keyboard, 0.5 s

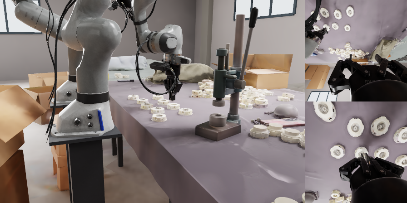R 97 281 1279, -1 100 0, -50 -1 86, 12. L -78 -82 1580, 48 86 17, -33 0 94, 88. Camera 335, 0 23 97, 100 0 0

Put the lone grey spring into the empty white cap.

R> d4 f5 x12
